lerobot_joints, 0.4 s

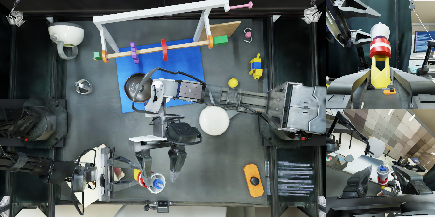R joints -11 24 -17 86 101 -129, -135 0 345, -100 -4 -4, -6 86 50, 61. L joints -38 7 54 144 87 -162, -146 70 245, 0 -94 35, -100 0 -1, 32. Camera 3 -10 870, 6 1 -100, 0 -100 -1
{"right_j1.pos": -11.0, "right_j2.pos": 24.3, "right_j3.pos": -17.0, "right_j4.pos": 86.2, "right_j5.pos": 101.4, "right_j6.pos": -129.2, "right_grip.pos": 97, "left_j1.pos": -38.1, "left_j2.pos": 7.0, "left_j3.pos": 53.8, "left_j4.pos": 144.2, "left_j5.pos": 87.1, "left_j6.pos": -162.0, "left_grip.pos": 50}

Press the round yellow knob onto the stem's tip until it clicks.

{"right_j1.pos": -18.6, "right_j2.pos": 19.1, "right_j3.pos": -13.4, "right_j4.pos": 80.5, "right_j5.pos": 104.7, "right_j6.pos": -127.0, "right_grip.pos": 99, "left_j1.pos": -38.1, "left_j2.pos": 7.0, "left_j3.pos": 53.8, "left_j4.pos": 144.2, "left_j5.pos": 87.0, "left_j6.pos": -162.0, "left_grip.pos": 32}
